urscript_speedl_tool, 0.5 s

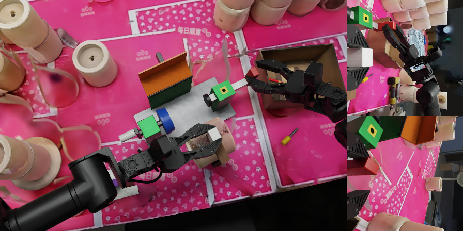R 258 853 361, -72 46 52, 59 2 81, 58. L 111 780 141, 85 31 42, 45 0 -90, 32. Camera 1021, 0 97 25, 100 0 0

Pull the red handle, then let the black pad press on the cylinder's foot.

speedl(in_tool([-0.003, 0.016, -0.006, 0.00, 0.00, 0.00]), a=5) # right
rq_move(126) # right
speedl(in_tool([0.000, 0.000, 0.000, 0.00, 0.00, 0.00]), a=5) # left
rq_move(255) # left
